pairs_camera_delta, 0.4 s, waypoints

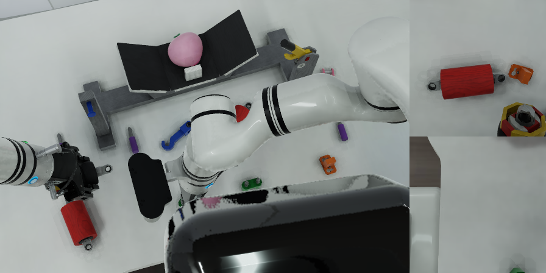R -31 117 924, -13 40 91, -30 -89 35, 16. L -195 62 837, 28 15 95, -35 -90 25, 42. Camera 922, 0 -37 -93

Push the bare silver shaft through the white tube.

R: position x=+0 y=+3 z=+3 rotation rx=-0.1 ry=+0.0 rz=-0.1 grip=-16 | L: position x=+0 y=+0 z=+0 grip=-42
